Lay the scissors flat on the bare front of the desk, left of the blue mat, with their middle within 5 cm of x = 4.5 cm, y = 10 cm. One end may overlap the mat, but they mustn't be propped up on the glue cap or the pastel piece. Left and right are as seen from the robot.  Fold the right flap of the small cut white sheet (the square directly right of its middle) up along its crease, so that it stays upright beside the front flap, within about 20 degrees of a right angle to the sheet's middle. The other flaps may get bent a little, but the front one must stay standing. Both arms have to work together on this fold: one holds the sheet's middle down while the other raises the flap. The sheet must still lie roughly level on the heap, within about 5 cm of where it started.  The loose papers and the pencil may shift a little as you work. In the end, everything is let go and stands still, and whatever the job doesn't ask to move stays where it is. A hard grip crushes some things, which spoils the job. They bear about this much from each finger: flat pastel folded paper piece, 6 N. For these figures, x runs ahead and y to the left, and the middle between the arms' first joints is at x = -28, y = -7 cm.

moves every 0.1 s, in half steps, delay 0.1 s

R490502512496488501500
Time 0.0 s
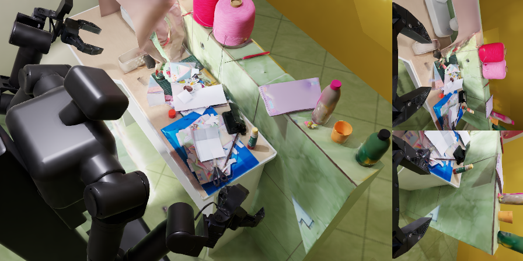C557 R541790371555557561574500433103e434780313 L412756518581557515519499402103e335768453

R480506523491478503500
R473510530489470502491
R468512533489466504491
R470512533487466504487e550472444
R472510534488466502490e555472448
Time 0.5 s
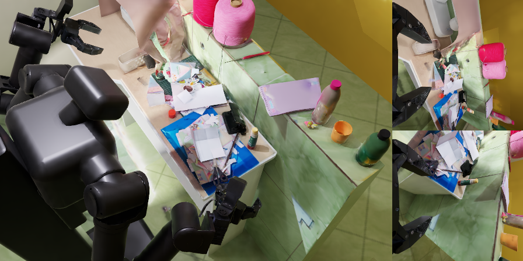C557 R535791378539563567587498451096e441777304 L412756518581557515519499402103e335768453

R472510532486466502489
R470510533488466502492
R470508533488464502490
R470510533487464504493
R472508534488466502490
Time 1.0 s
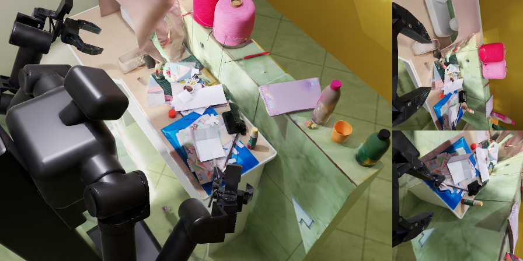C557 R527794386517571568598496480081e456770295 L412756518581557515519499402103e335768453

R472508536488466502493
R470508535488466502490
R472506534489466502493
R473510538489468502490
R480514537490474500493
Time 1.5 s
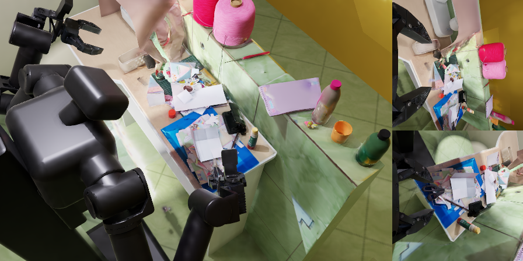C557 R519796395495578562600499510069e472764293 L412756518581557515519499402103e335768453

R480512533492478501495
R489506518496486501500
R496508513
R498512514
R495514515
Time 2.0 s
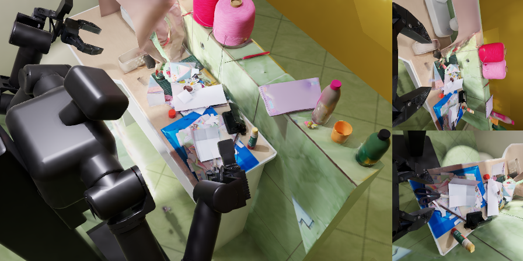C557 R516799400487581557597500522063e481761297 L412756518581557515519499402103e335768453

R496510513
R496508512
R498508510
R498508510
R499510508500498500500
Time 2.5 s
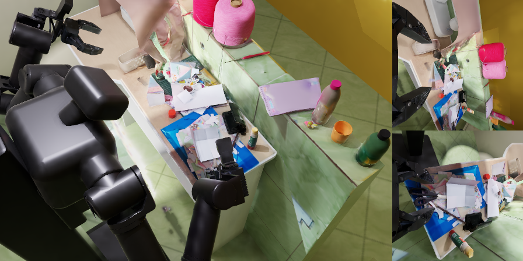C557 R515801403487581557597500523063e482762298 L412756518581557515519499402103e335768453

R499508506
R499504504
hold
hold
hold
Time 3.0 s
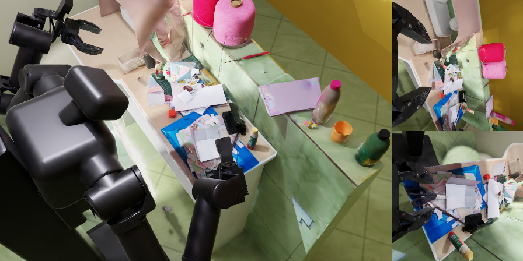C557 R514802404486581557597500524063e482763299 L412756518581557515519499402103e335768453

hold
R501504506500500500483 L500500500500500500460
R498510510500502500483 L500500500500500500460
R498512512500502500486 L500500500500500500460
R496510512500500500495 L500500500500500500460
R498508510 L500500500500500500460e487490496
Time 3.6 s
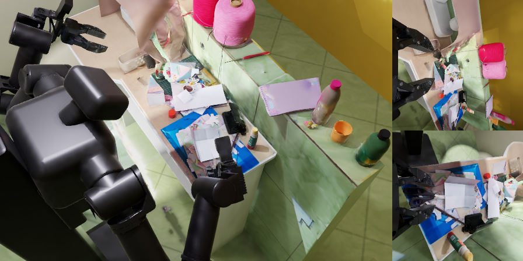C557 R514803406487581558597500523047e482764301 L412756518581557515519499402062e335767453

R499508508 L500500500500500500460e485488495
R499508506500502500493 L495502503500498502460
R499508504500502500493 L500500500500500500469
R497508504500500502495 L502500498500502500482
R497508504
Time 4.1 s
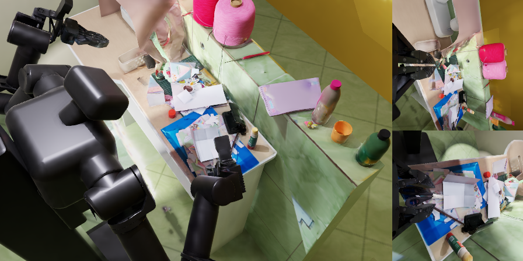C557 R514805408487581558597500522042e482765302 L412756518581557515519499402002e334766452

R499506504
R499506504
R499506504
R499504504
R500504502
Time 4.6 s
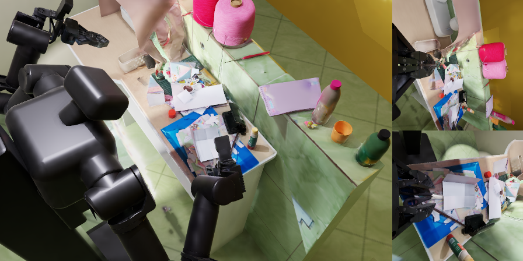C557 R514807409486581557597500522041e482765303 L412756518581557515519499402000e333766452

R500504502 Le490492496
R500506500 Le488492496
R500506500
R500506500
R498506502
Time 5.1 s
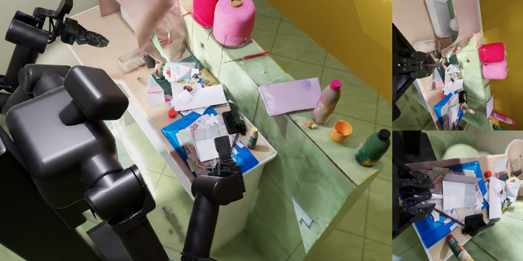C557 R514808409487581558597500522041e482765303 L412756518580557515519500402000e332765452

R498506502
R498508500
R500508500
R498506500
R498502500500500500460
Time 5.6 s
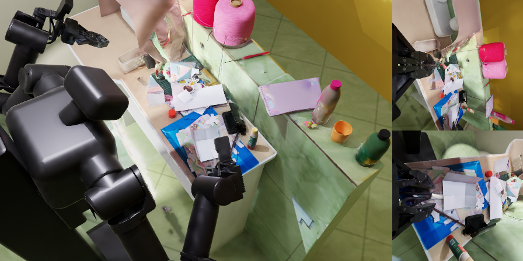C557 R514809409487581558597500522041e481766303 L412756518581557515519499402000e332765452

R498502500500500500460
R498500500500500500469
R500500500500500500475
R500500500500500500475
R500500500500500500475
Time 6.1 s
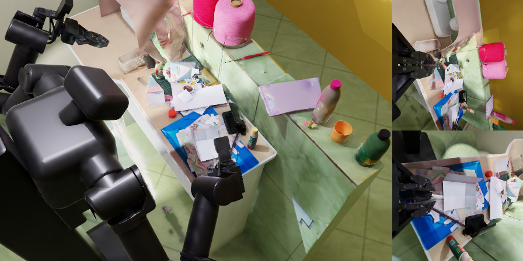C557 R514809410487581558597500522026e481766303 L412756518581557515519499402000e332765452

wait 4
R500494498494500499490
R501488494488500498490
R506488479490498496490
R510488465
R513492449
R514494441
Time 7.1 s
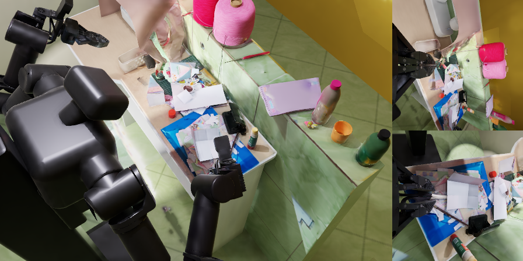C557 R515807405487584553597500523025e484763301 L412756518581557515519499402000e332765452

R513494447
R512492455
R504480478
R501470494
R493454519
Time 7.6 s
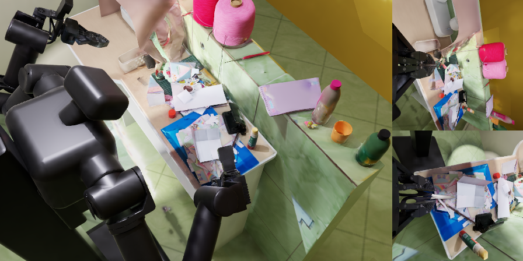C557 R516804395487584553597500523025e481759294 L412756518581557515519499402000e332765452

R490444535
R486438546
R486436546
R493458529
R498480514
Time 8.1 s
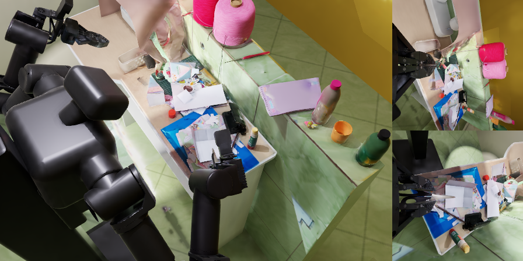C557 R513792403488584553597500522025e489758301 L412756518581557515519499402000e332765452

hold
hold
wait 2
R480498523502496500490
R460496546502492500490
R467496537502492498490
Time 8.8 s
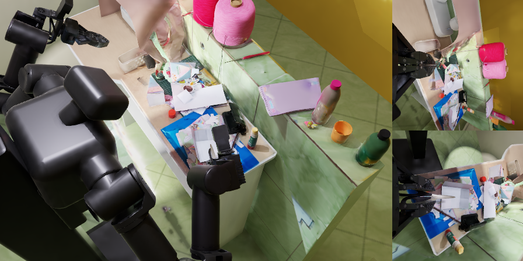C557 R511791406487584553597500524025e491758304 L412756518581557515519499402000e332765452

R469492537503492496490
R464494547500490498490
R452492559500486498490
R473494538503492496490
R471494538502492498490
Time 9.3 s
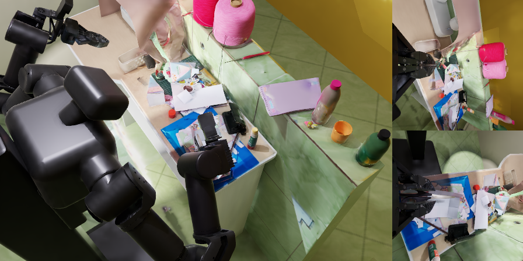C557 R501790417483583552595499532025e496760314 L412756518581557515519499402000e332765452

R462496546500492498490
R452496559500490498490
R469496537502492498490
R471496538502492498490
R464498547500492498490
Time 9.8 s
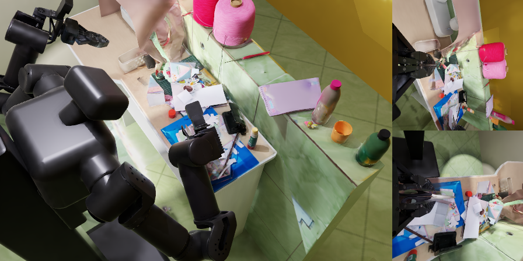C557 R492789427480583552592498539025e499761325 L412756518581557515519499402000e332765452

R450496556500490498490
R471496538502494498490
R469500537500496498490
R462500546500494498490
R444502554498492500490e455542588
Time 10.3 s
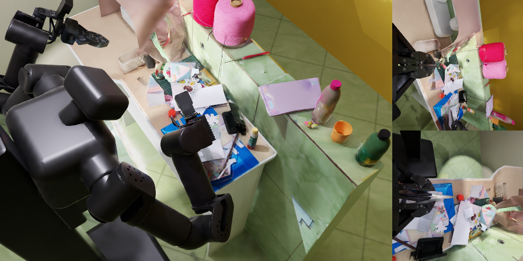C557 R483788438478582552589496544025e499763337 L412756518581557515519499402000e332765452

R462502534e463532561
R451508538498494502490e468522559
R443510549498492502490
R450504556500492498490
R466502535500494500490
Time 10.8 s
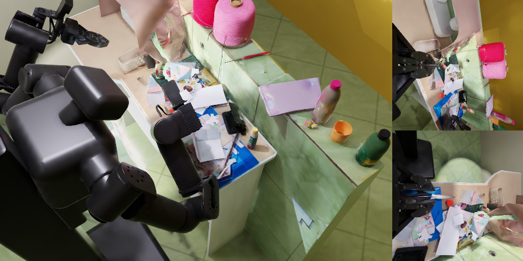C557 R473789450476583551587496549025e492769353 L412756518581557515519499402000e332765452

R472510534500494500490
R466518545500494498490
R453522549500492498490
R463542536e469516517
R475560526500496500490e462526496
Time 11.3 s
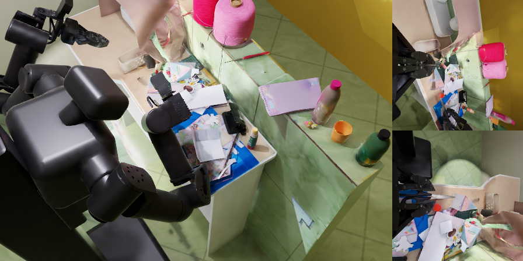C557 R464792460474583550584494554025e486771362 L412756518581557515519499402000e332765452

R483560515
R490552509
R495544503
R500540500
R500532500
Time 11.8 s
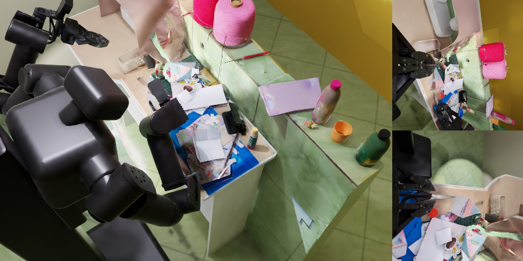C557 R460805464473583549583494555025e478776360 L412756518581557515519499402000e332765452

R500526500
R500520500
R502516500
R502514500
R502514500
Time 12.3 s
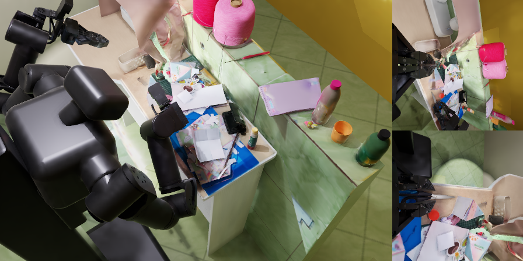C557 R460810464473583549583494555025e475778358 L412756518581557515519499402000e332765452

R502514500
R502514498
R502512498e507498493
R502508498e511496496
R506502499
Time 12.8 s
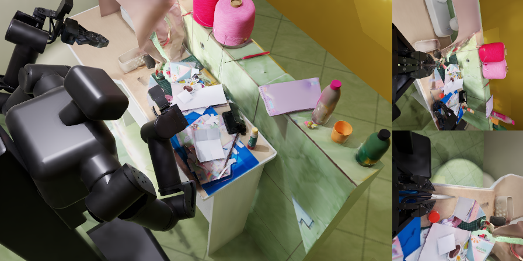C557 R460813464473583549583495555025e475779357 L412756518581557515519499402000e332765452

hold
hold
hold
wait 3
R500500500500500500520
R500500500500500500520
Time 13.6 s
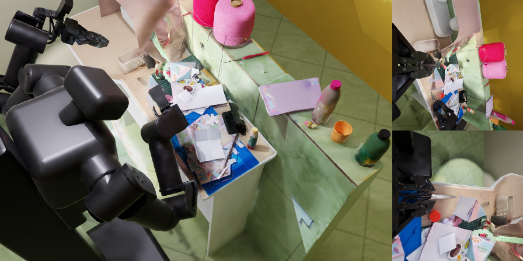C557 R460813464473583549583494555025e475778357 L412756518581557515519499402000e332765452

R500500500500500500518
R500500500500500500508
hold
hold
hold
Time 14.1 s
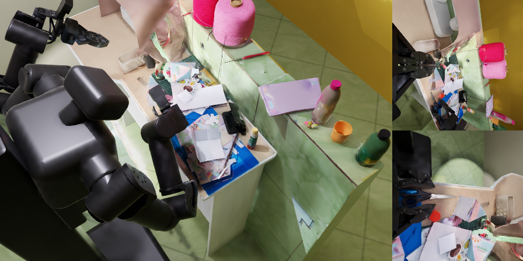C557 R460813464473583549583494555043e476778357 L412756518581557515519499402000e332765452

hold
R502474498
R503446494
R518418487508492489500
R531408475513484482500
R543420463516480476500
R547432459519478473500
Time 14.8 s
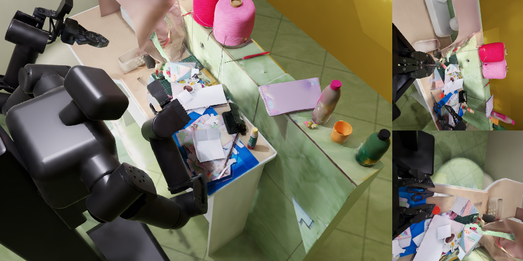C557 R464797459475582552579486560043e485773355 L412756518581557515519499402000e332765452

R552456454516478474500
R555470450516480476500
R538488466509490485500
R537498464509490485495
R544500457514482480495
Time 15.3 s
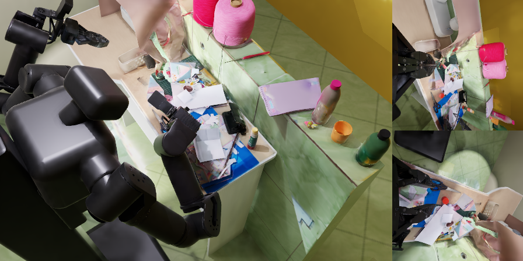C557 R475789450482579558563463569043e493769337 L412756518581557515519499402000e332765452

R541504460509488485500
R541504460509490485500
R546502455514484480500
R543506459509488485500
R544508457509488485495
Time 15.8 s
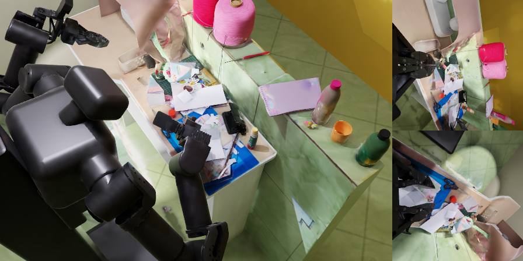C557 R484789440485575565546447572039e493764317 L412756518581557515519499402000e332765452

R548504453514484480495
R546508457507490485500
R544508457507490485500
R546504453512484480500
R544510457507490485500
